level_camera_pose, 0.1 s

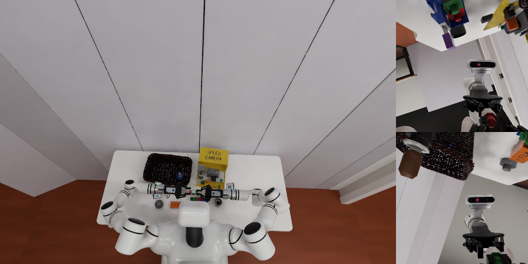R 14 1207 347, -100 0 6, -6 34 -94, 12. L -39 1203 352, 100 1 -5, 5 -34 94, 23. Camera 1435, 1 85 52, 100 -1 0
R504802337400500506494534406012 L490801338600501495505466594023

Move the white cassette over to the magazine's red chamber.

R504802337400500506494534406000 L491801338600501494506466594020
